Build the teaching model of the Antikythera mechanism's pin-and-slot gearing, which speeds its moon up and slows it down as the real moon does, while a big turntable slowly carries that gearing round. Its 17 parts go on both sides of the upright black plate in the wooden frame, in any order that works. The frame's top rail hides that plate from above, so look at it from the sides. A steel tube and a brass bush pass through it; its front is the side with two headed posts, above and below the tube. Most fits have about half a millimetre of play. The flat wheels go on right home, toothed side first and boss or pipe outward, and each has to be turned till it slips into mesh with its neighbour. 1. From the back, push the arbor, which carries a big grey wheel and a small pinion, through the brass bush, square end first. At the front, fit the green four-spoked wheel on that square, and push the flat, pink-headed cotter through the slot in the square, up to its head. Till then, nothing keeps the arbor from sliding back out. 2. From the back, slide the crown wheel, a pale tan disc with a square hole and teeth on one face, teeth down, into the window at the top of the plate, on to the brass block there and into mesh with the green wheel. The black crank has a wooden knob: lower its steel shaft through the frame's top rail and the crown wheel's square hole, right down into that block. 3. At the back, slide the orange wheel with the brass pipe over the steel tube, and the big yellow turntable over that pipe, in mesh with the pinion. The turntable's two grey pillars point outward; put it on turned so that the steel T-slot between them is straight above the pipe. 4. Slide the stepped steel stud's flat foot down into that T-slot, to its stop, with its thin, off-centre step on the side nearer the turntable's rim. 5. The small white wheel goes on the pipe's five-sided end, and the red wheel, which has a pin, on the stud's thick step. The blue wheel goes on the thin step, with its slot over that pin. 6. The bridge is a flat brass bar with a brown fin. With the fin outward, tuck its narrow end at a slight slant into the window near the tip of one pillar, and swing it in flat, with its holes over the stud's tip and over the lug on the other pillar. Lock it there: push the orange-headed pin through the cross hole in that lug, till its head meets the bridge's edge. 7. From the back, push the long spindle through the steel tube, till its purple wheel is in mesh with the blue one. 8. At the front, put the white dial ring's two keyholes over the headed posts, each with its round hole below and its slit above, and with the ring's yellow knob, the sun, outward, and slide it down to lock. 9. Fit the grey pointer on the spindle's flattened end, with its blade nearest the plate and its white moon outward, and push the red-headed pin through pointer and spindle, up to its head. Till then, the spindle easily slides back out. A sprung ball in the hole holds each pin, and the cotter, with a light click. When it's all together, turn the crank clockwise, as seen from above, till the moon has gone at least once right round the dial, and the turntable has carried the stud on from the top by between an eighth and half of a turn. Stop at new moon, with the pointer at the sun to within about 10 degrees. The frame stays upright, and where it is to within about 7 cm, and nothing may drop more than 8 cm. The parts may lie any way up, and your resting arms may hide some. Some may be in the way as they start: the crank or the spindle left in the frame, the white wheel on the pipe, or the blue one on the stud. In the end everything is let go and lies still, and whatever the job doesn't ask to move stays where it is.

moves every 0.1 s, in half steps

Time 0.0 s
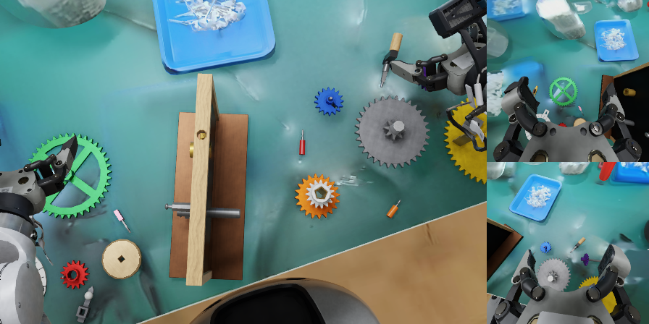C580 R571682332457558569585499553121e599672215 L427673289486557581599501516121e455670169

L508524484488502499467
L519550468476504498467
L517540474482504497477
L517540474482504497494
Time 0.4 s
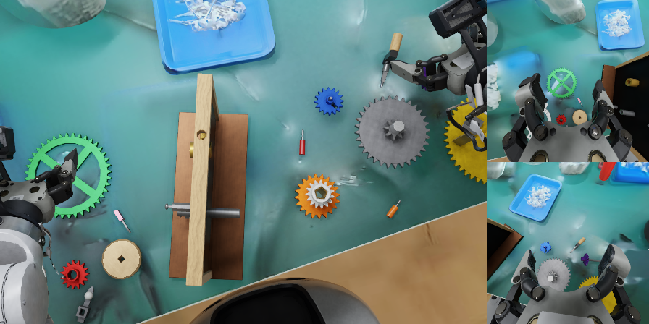C580 R571682332457558569585499553121e599672215 L429680285488566574599502514089e455670168

L520552464474506497500
L522554464473506499500
L520552464475506500500
L523556460472506497500e477494492
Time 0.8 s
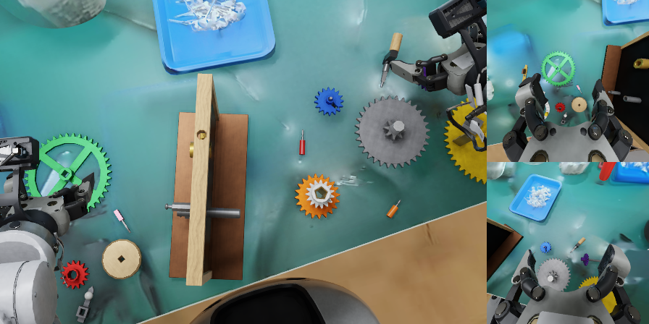C580 R571682332457558569585499553121e599672215 L434691277492579561599502510088e453669167

L520552462474504497500e471494492
L520550464475506500500
L523554459471506499500
L520550462474506497500
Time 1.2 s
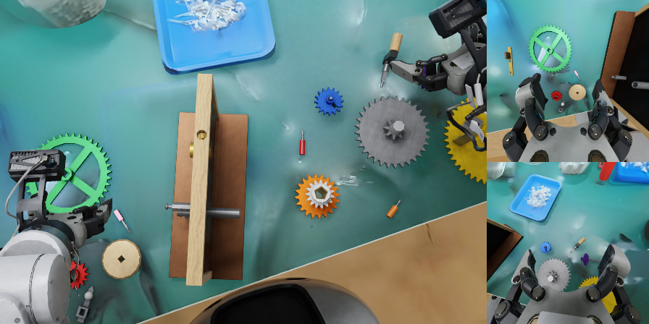C580 R571682332457558569585499553121e599672215 L438702269495589545600502506088e448668167

L518546463476506498500e467492500
L519550458471506499500e394468495
L516546461475506502500
L512546456474510504500
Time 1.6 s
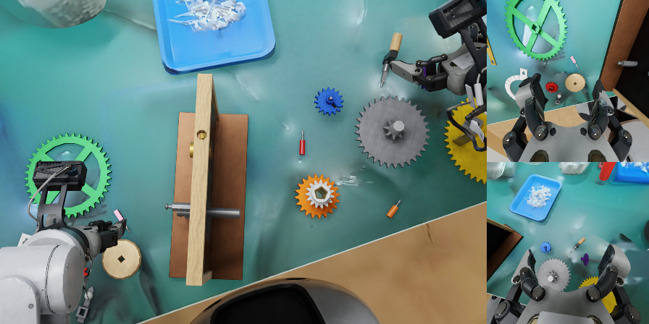C580 R571682332457558569585499553121e599672215 L442711261498596528600501503088e434663167

L521548452471510501500e396446524
L511542457474508504500e411452530
L505538464478508505500
L511538468479506501500
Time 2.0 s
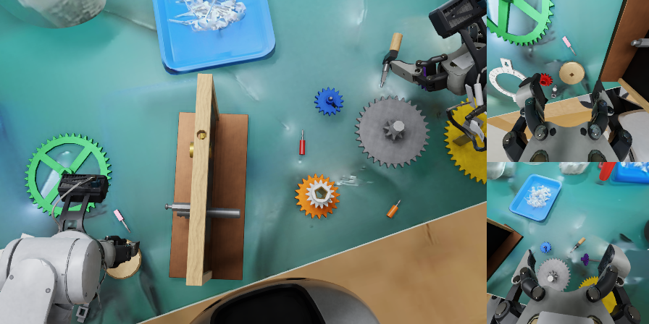C580 R571682332457558569585499553121e599672215 L445719253499599511600501498088e421656171

L512536470482504499500e473482526
L506528477485504500500
L502518484489504501500
L503518490494502500500
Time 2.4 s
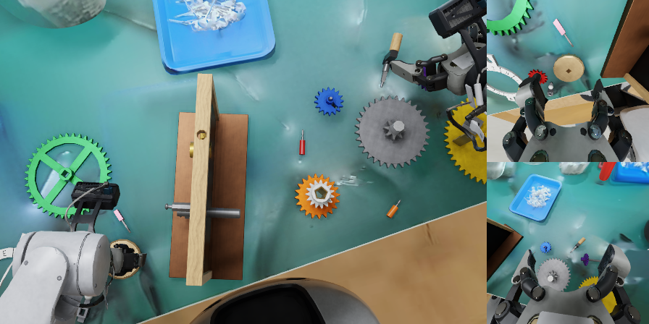C580 R571682332457558569585499553121e599672215 L447724249499600502600501496088e418654175

L501518496e479482515
L501518498e475478516
L495514497
L499514498
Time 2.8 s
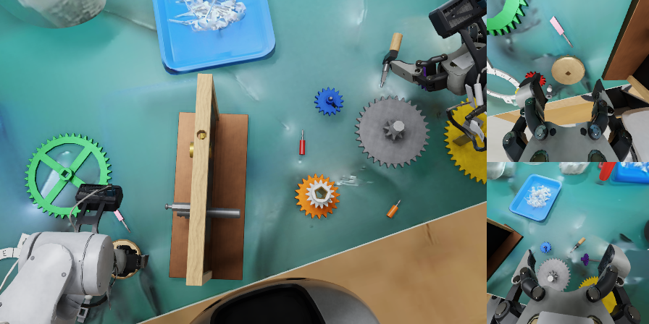C580 R571682332457558569585499553121e599672215 L447727248499600502600501496088e415652177

L501516498498500499500e486488515
L503516497e483484518
L494508498
L496502499
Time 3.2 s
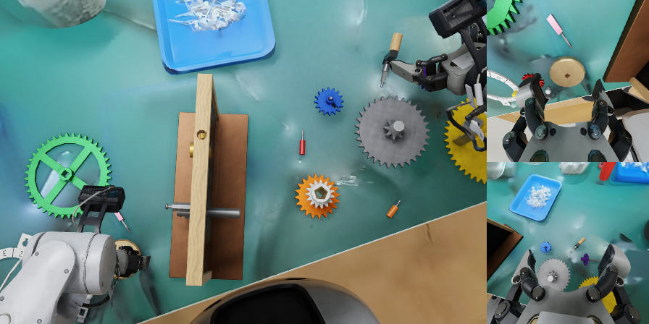C580 R571682332457558569585499553121e599672215 L447730248500600501600500496088e413650179

hold
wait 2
L500514500
L499524502
L500526500
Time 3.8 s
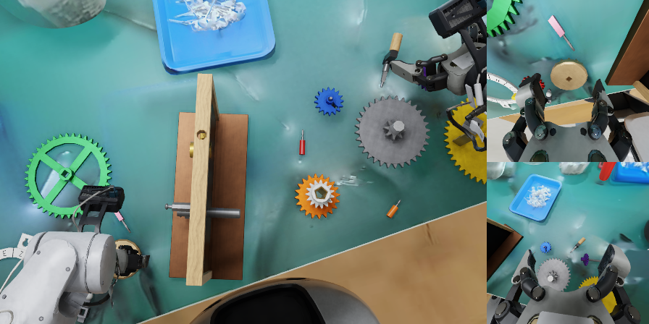C580 R571682332457558569585499553121e599672215 L447732248499600501600501496088e413650179

L502516499498502499500e492492514
L502514499e487488517
L496512501
L496514499
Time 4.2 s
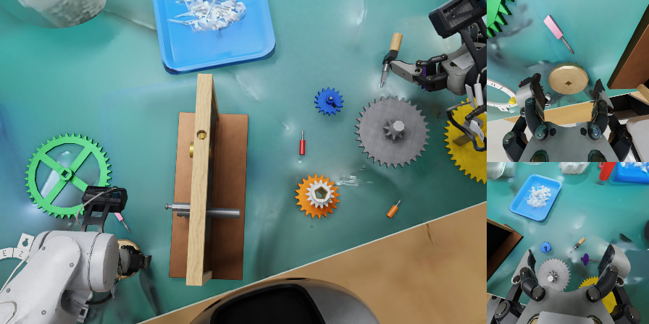C580 R571682332457558569585499553121e599672215 L447735248499600500600501495088e412649181

L498514499
L502512501
L504510499e493492511
L504508499e491490512
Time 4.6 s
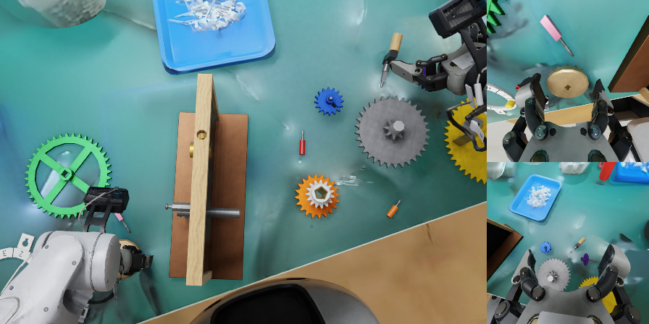C580 R571682332457558569585499553121e599672215 L447737248500600500600500495088e412649182

L496504499499502502460
L496502501499500502460
L498502499500500500460
L498502499500500500460
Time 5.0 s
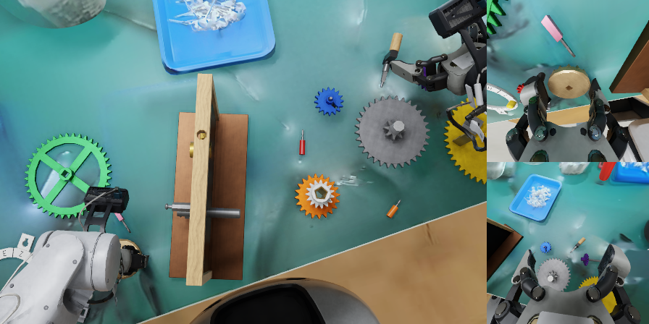C580 R571682332457558569585499553121e599672215 L447738248499600500600501494076e411648183

L500500500500500500460
L500500500500500500460
hold
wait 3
R471494492505490505460 L500476500
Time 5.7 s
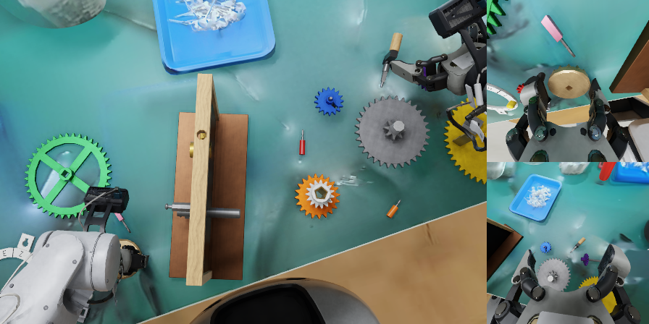C580 R570682331456558569584499554115e599672215 L447737248499600500600501494076e411648183

R441490487510480509460 L500450500
R452496487507484506466 L498458506
R454496486507486506486 L495456519504500499490
R444492483510482509495 L491444527e477470517
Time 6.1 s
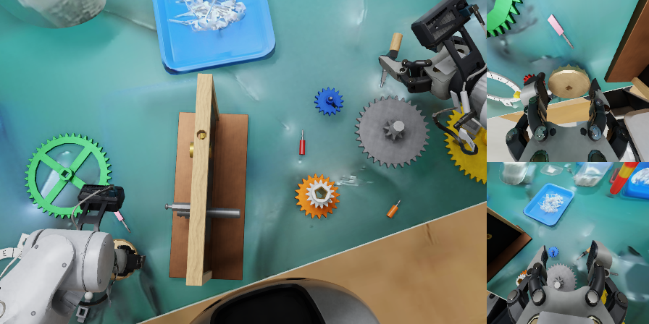C580 R560680329445551567577499564077e598673213 L447728249500600500600500494076e409645183

R433492480512478511500 L488428538507498498490e474462522
R460498487504486507500 L491456527
R462500488504486507500 L493460527504500499490
R448494486508482508500 L493450535504500499490
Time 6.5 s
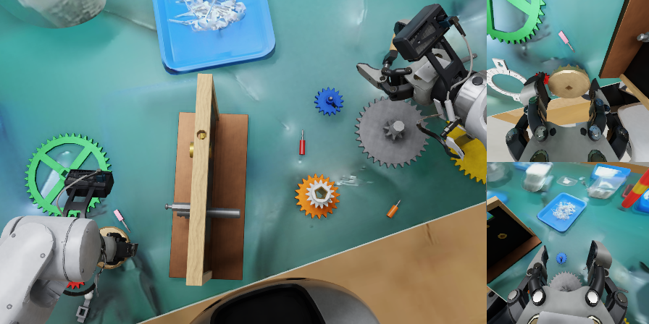C580 R550678327435543562569499572076e598673212 L445719254501600503600499495076e405640186

R436492483510480509500 L491434551509500498490e482466528
R457496489507486506500 L495456536506500500490e481466524
R459494489507486506500e521494506 L497458534506500500490
R447490488510482509500e529492510 L504450538
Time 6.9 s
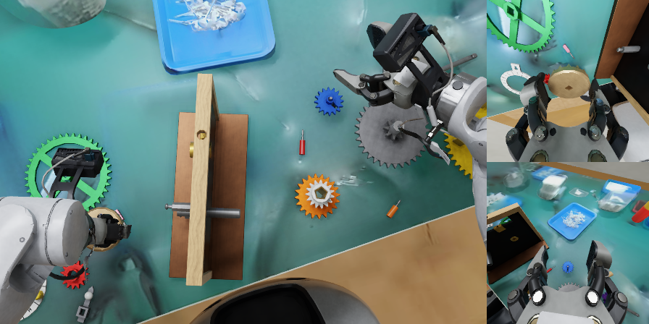C580 R540676324426535557560498580076e598673213 L444709261502600506600498495076e403635191

R439496482510478509500 L505438551507500498490
R460502487505486503500 L508458541507500498490e492472529
R459496489507486506500 L511460538505500497490e491468533
R446490486510482509500e525492521 L510452542504500499490
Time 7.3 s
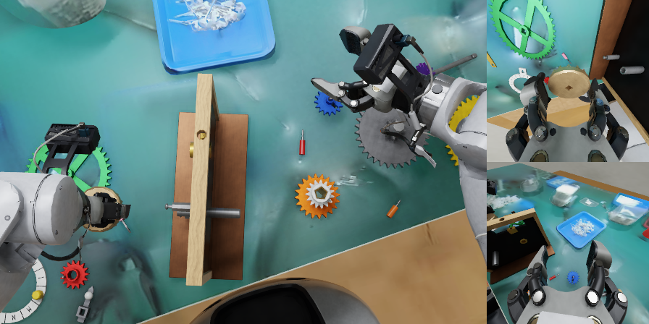C580 R530675322418527550551496586076e600672215 L446700269504600509600496496076e402631197

R436490483510480509500e532488529 L515442554508500500490
R462500488506486502500 L515460537
R459498489507484504500 L517460538505500497490e499468535
R447492488511482507500e514492533 L522454543505500497490e499460543
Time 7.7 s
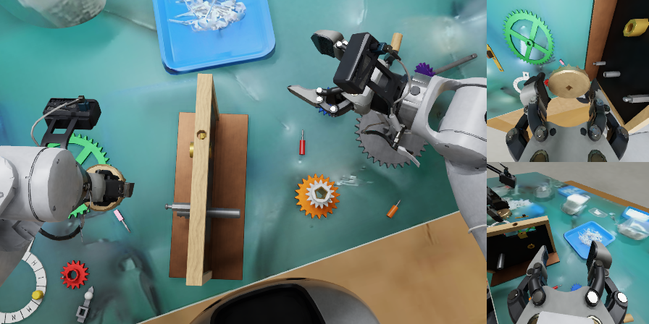C580 R521673319411520541541493591076e603671220 L449692277505599512600495496076e403627203

R438490486510480509500e518488542 L523444554508500500490
R462498488507484504500 L519464536
R459496489507484504500 L524466535502500499490
R447492488511482507500e506490541 L528458543503500497490e511466544
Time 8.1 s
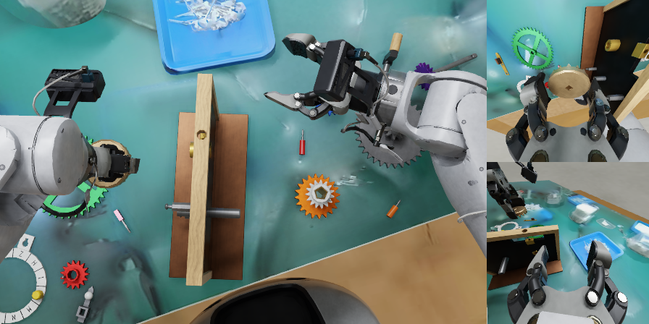C580 R511671317406513531530489595076e605669226 L453684284506599515600494496076e404623210

R436488485512480511500e508486550 L536448551507500498490e512456549
R461498490507486504500 L519464536
R461498490507486504500 L526466536504502499490
R448492486511482507500 L531462539503500497490
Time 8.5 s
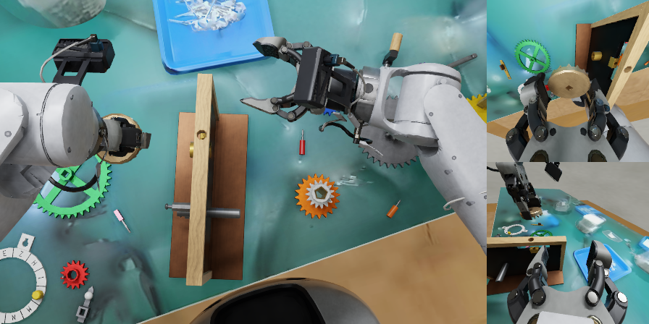C580 R502670314402506521520484597076e604668233 L459677292507598518600494496076e407617218

R436488483510478509500e491484558 L541450550505500497490e523456547
R457490491507486506500e509478552 L528464534e512454532
R461494492508486502500 L522466535506502502490
R453490490509484506500 L526470534
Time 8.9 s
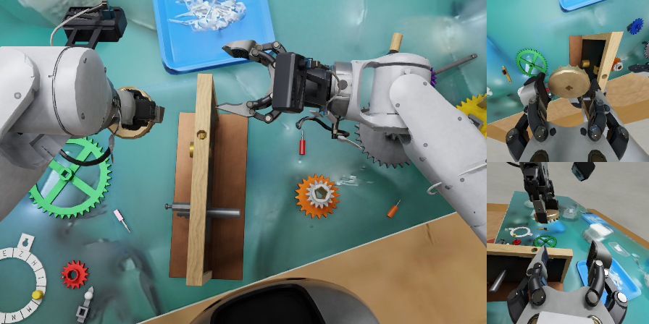C580 R492668311400500510509479597076e603665242 L464670299508598520600493496076e410611225

R449486489509486506500 L532466535504500499490
R459490491505488505500e491482543 L526470527e516462525
R471492492503492503500e504478538 L518480519e508458517
R472490495504494499500 L518476527504500501490
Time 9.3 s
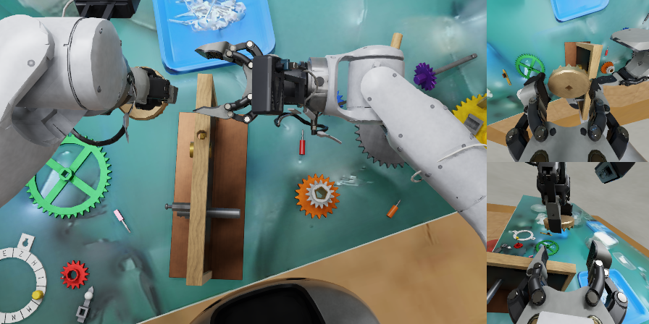C580 R484666310400497503503475597076e599663248 L469665304509597522600492496076e414605229

R463474492 L528468534
R470478494 L524474525
R487486495e499492512 L512486511
Re506492510
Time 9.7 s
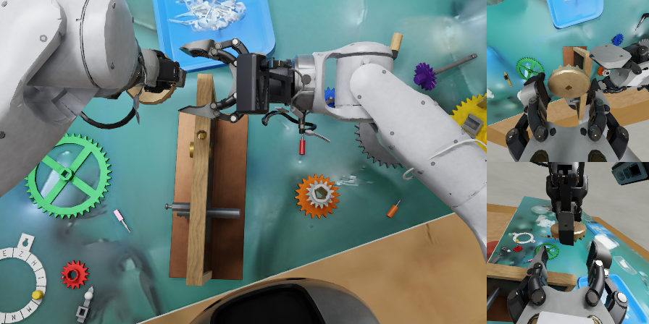C580 R480663309400496502502475597076e598662250 L472662308509597523600492496076e417603232

hold
hold
hold
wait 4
R488490499
